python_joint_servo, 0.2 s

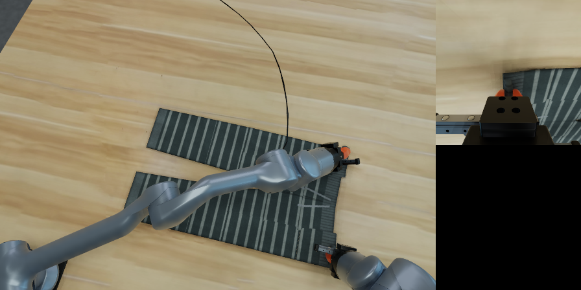R joints 55 91 -33 19 -13 -124, 179 -247 30, 30 4 -95, 3 100 5, 12. L joints -59 162 -144 22 12 -65, 443 -254 27, 55 -55 -63, 2 76 -65, 12. Camera 28 -7 918, 38 8 -92, 20 -98 0
right.servo_j([0.967, 1.594, -0.573, 0.340, -0.232, -2.162])
right.gripper.move(0.012)
left.servo_j([-1.027, 2.827, -2.518, 0.380, 0.213, -1.136])
left.gripper.move(0.012)

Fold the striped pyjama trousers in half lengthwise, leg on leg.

right.gripper.move(0.027)
left.servo_j([-1.027, 2.831, -2.527, 0.386, 0.213, -1.135])
left.gripper.move(0.022)
